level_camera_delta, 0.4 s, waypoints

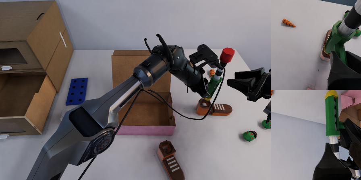R 298 355 343, -58 45 68, -76 0 -65, 37. L 225 411 371, 67 72 18, 25 0 -97, 17. Camera 575, -1 76 65, 100 1 0

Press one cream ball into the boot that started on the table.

R500500501500499500499 L504520495499499499485
